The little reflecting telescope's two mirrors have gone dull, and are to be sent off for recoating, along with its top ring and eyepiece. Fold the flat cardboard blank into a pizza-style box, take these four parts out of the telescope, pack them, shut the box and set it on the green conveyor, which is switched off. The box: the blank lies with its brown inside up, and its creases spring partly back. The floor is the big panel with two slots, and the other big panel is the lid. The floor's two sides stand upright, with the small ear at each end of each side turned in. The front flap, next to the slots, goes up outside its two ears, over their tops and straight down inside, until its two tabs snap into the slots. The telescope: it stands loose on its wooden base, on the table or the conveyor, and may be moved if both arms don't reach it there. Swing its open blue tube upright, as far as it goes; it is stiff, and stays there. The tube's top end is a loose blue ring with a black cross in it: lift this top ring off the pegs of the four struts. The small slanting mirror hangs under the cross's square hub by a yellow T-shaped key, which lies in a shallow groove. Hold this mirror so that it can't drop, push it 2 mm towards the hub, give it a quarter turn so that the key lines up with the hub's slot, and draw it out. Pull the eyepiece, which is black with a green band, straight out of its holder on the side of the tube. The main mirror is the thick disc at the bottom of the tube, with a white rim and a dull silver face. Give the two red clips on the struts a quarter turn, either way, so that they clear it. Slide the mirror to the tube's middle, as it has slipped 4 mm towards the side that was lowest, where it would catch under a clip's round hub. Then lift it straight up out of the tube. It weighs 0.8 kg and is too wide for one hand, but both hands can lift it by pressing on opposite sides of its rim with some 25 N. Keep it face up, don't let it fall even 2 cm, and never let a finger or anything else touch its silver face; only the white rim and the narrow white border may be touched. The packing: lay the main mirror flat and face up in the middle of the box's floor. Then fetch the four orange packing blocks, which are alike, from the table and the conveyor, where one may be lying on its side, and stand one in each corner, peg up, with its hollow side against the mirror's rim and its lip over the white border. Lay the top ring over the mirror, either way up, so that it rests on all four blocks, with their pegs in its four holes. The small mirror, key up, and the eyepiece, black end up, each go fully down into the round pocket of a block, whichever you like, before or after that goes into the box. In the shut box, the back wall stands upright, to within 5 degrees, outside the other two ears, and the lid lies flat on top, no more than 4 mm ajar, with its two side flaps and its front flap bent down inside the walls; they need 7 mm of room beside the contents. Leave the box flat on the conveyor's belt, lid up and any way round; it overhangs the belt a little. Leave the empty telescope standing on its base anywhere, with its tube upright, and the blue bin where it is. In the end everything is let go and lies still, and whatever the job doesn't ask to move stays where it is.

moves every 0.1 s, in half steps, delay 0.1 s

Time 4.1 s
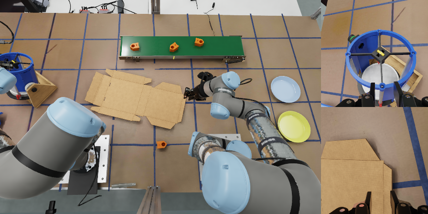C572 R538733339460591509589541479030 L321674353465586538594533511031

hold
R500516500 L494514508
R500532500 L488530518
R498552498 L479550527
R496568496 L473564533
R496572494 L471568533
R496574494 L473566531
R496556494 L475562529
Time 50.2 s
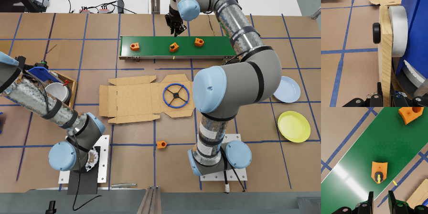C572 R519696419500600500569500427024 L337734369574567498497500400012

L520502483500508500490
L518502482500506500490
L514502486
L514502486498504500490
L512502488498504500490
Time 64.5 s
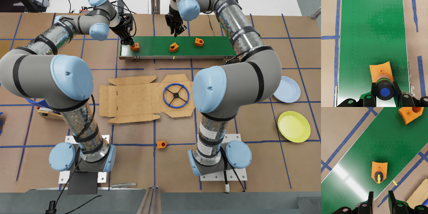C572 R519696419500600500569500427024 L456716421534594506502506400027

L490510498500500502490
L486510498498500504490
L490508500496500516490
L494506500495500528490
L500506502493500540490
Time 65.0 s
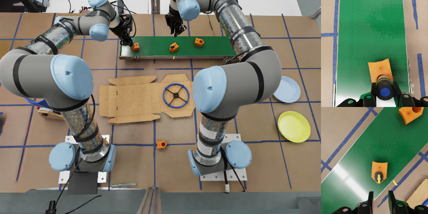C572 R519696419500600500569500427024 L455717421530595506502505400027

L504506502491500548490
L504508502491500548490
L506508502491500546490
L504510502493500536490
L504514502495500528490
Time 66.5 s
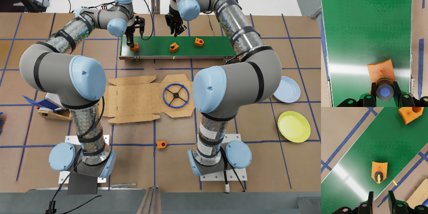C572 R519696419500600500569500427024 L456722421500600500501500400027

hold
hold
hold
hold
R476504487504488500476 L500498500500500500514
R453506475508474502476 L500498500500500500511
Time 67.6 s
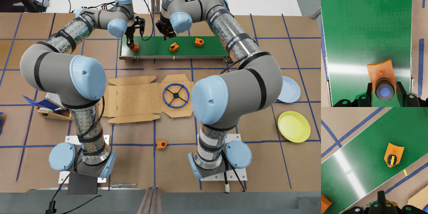C572 R502698410495599510588509453000 L456722421500600499501499400038

R309518393536398513500 L500446500
R307518391536398513500 L498418500
R307518391536396513500 L496398498
R500500500500500500500 L500500500500500500500
hold
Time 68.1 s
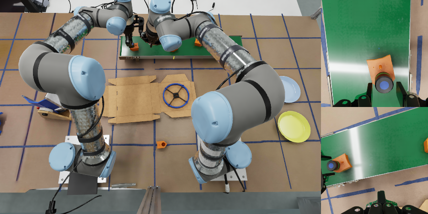C572 R488699402487598518597516480000 L454720421499600499501499400038

hold
hold
hold
hold
hold
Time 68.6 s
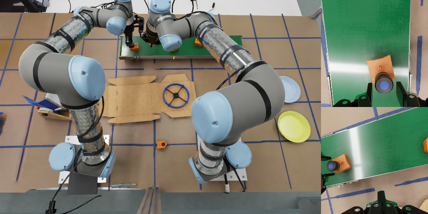C572 R488699403487597518597516481000 L454720421499600499501499400038

hold
R505502474504488502500
R511506450508476502500
R518508414514458504500
R527508391520446507500
R523508379522438507500 L500474500
R515510374524434509500 L500450500
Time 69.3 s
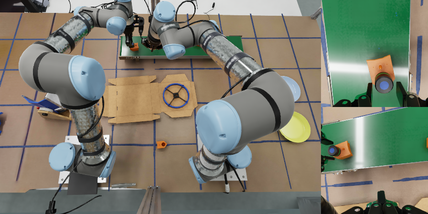C572 R489700393482596522598519500000 L454720421499600499501499400038

R491512380524432509500 L498422500
R469512387524432509500 L496404498
R441512406522436507500 L482406490
R416512422520440507500 L468412483500500496500
R390512437520442507500 L439428466500500494500
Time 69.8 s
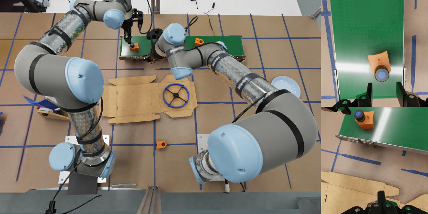C572 R485702376470592524591520536000 L454708420499600499501499400038

R367512446520444507500 L415440454500502490500
R351514452520442507500 L378448433498502488500
R341514456520442507500 L348448416498502484500
R335512457520442507500 L325448401498502482500
R333512457520442507500 L311446393501504480500
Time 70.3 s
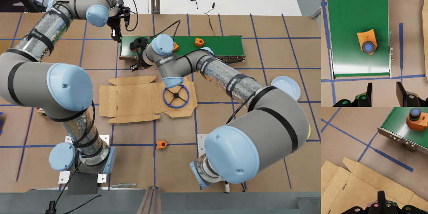C572 R464704369459588523575518563000 L437699412505600498500498400038

R331514457520442507500 L305446389501504480500
R329514457520442507500 L301446385501504480500
R329514457520442507500 L301446385501504480500
R329514457520442507500 L299446384499504478500
R331514457520442507500 L299446384499502478500
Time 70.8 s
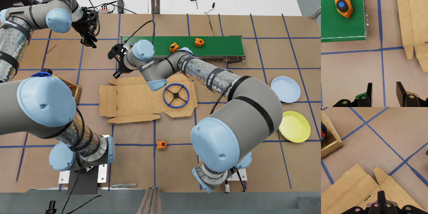C572 R438706363450585518552512585000 L407691395516599498498498400038

R331514457520440507500 L301444385499502478500
R331514459520442507500 L301444383501502478500
R331516459520444507500 L301444383501502478500
R327522465516450506500 L301452379501504478500
R323528471514456506500 L301458377501504476500
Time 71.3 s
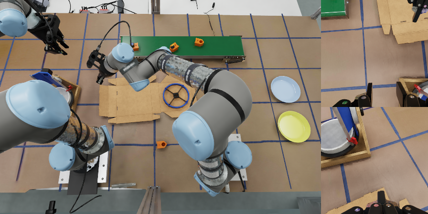C572 R410708356442581510521503598000 L373682376528596497496498400038

R318538483510466504500 L303468371501504472500
R314548493508476502500 L308478365501504470500
R334548499504486502500 L312494359499504466500
R356548502502492500500 L316508353499506464500
R400536503 L326520353499506462500
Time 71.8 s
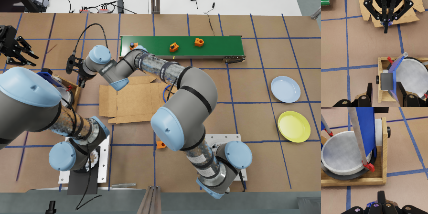C572 R386714355440580506509500600000 L347679358541591496494498400038

R438524502 L334526353499506462500
R466514501 L352542356501504466500
R484506502 L370556360501504470500
R494504502 L398580363501502478500
L422602368500502484500
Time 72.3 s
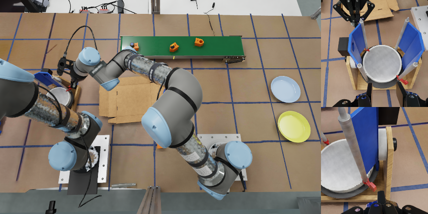C572 R378717355440580505508500600000 L324685337556583495491499400038

L451618377500502490500
L473626387500502494500
L501632406
L522634425
L540624445
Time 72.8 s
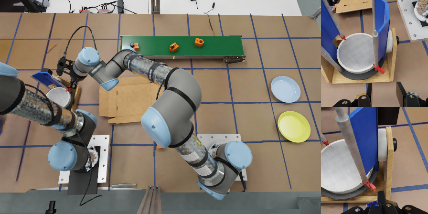C572 R378717355440580505508500600000 L319703320560580494491500400038

L551612463
R502496500 L543580477
R500494502 L530552487
R500494500 L518528492
L508514494
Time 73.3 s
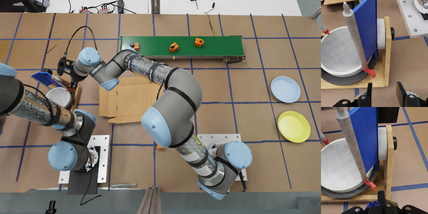C572 R378717355440580505509500600000 L325716316560580494491500400038

L504506496
hold
L498496500
L496494502
L496494502
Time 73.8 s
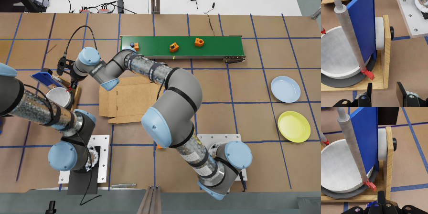C572 R378717355440580505509500600000 L326717316560580494490500400038

L496494502
L498496502
hold
hold
hold
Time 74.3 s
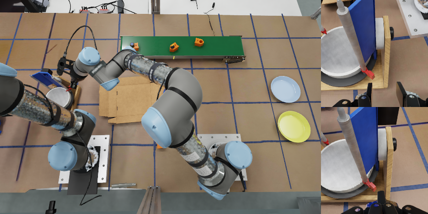C572 R378717355440580505509500600000 L325716316560580494490500400038

hold
L500502500500500500462
L500502500500500500462
L500502500500500500462
hold
L502502500500500498474
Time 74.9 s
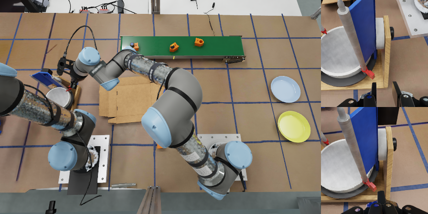C572 R378717355440580505509500600000 L325716316560580494490500400011

L500502500500500498490
hold
hold
hold
hold
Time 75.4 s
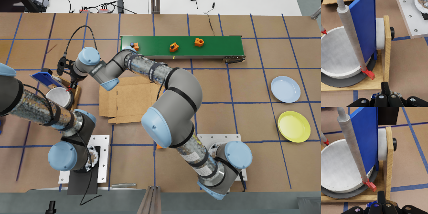C572 R378717355440580505508500600000 L325717316560579494490500400001

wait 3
R490518504 L512516498
R482534508 L524532497500498502500
R472552511 L538552495
R464564515 L548566495
R464564513 L548566495
R466558509 L544562497
R474542503 L534546499
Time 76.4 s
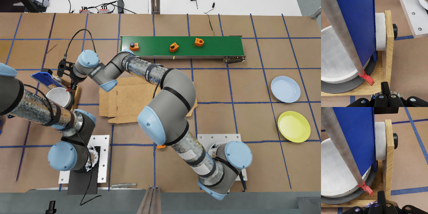C572 R373725357440580505508500600000 L331725315560580495491500400001

R482528500 L524530503
R490516496 L514518506
R496508494 L508510508
R504504490 L500508512
R510504486 L494506514
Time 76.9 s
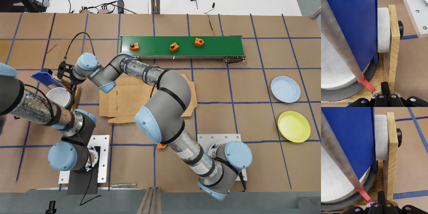C572 R371729357440580505508500600000 L333729316560580495491500400001

R514504482 L488506518
R517498480 L483504522
R517496476 L483502524
R515494474 L485502526
R511494472 L491500528
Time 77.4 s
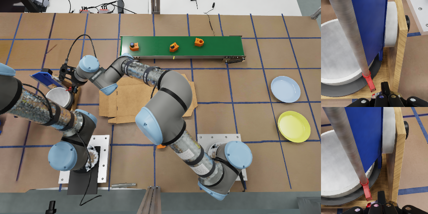C572 R374730354441580505508500600000 L331729318560580495491500400001

R505494470 L495500530
R499494470 L501500532
R495494470 L507500532
R493494472 L509500530
R493494472 L509500528
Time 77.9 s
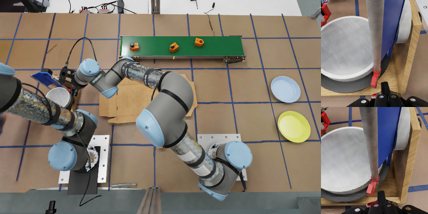C572 R374730350441580505508500600000 L331729323560580495491500400001

R495494480 L507500522
R496494486 L506502516
R508482496 L494490504
R518472504 L484478496
R528464501 L474470499
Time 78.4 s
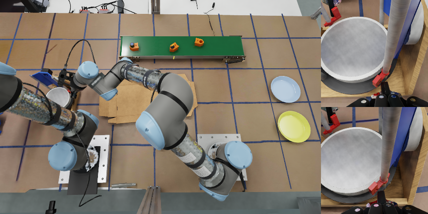C572 R374729347440580505508500600000 L331729325560580495491500400001

R536460493 L466466507
R533466481 L469472521
R527474467 L475480533
R515488456500500498500 L489494546500498502500
R503498448 L501504554
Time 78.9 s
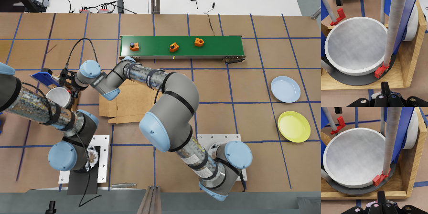C572 R378725345441580505508500600000 L327725328560580495491500400001

R490510436500500496500 L512516564500498506500
R482518429500500494500 L520524573500500506500
R484516444 L518522559
R487512460 L515516542
R493510478 L509510524
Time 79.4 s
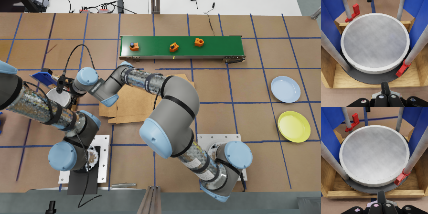C572 R376727336442582505508500600000 L328727337558581495492500400001

R496506488 L504506512
R498502496 L502502506
hold
hold
L498498496
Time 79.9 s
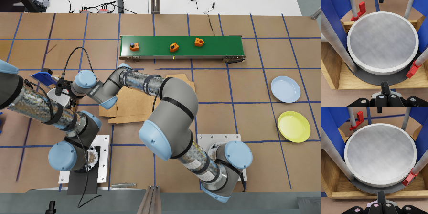C572 R376728334443582505508500600000 L329728339557582495491500400001

L498498494
L498498494
L498498496
hold
hold
hold
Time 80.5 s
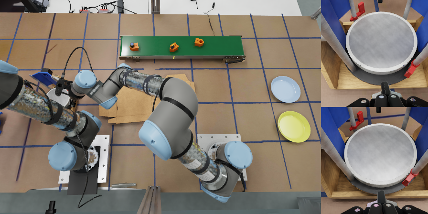C572 R376728334443582505508500600000 L329728338558582495492500400001

hold
R498512500500500496524 L506514500500498504524
R494524502500500492524 L510526498502498508524
R490534502500500492524 L516536498502498508524
R488538500500500494523 L520540499500500506524
R490530498500500496507 L518532498500500504512
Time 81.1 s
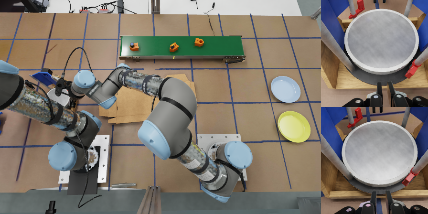C572 R375730335445583505509499600024 L330730338555583496492500400025

R492522498 L514522500
R494512498 L508514500
R496508498 L506508500
R498504498 L504506500
L502504500
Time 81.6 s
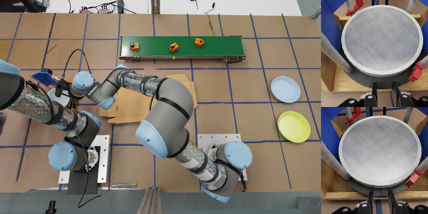C572 R374733335446584505509499600024 L331733338554584496492500400025

hold
R498500500 L502502500
R494500500 L504502500
R494500500 L504500500
R494500500
R494500500 L504498500
R492500502
